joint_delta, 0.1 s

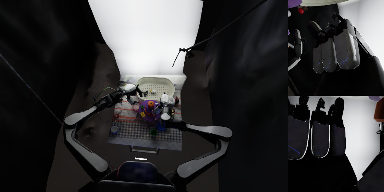R joints -13 -65 38 -80 -75 55, 446 -91 143, 36 67 -65, -88 47 -1, 87, tips 31 130 72, 33 14 80, 22 74 7, 37 72 -7, 50 71 -23. L joints 25 -69 84 37 -24 -9, 505 41 120, -30 -82 -50, 92 -39 8, 41, tips 24 -104 79, 24 -38 81, 19 -76 9, 34 -74 0, 49 -77 -18. Camera -94 -8 1162, 52 1 -86, 4 -100 1

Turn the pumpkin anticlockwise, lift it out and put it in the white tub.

R504494493501506499506t500500500i500500500 L514536424308544663499t500501500i500500500
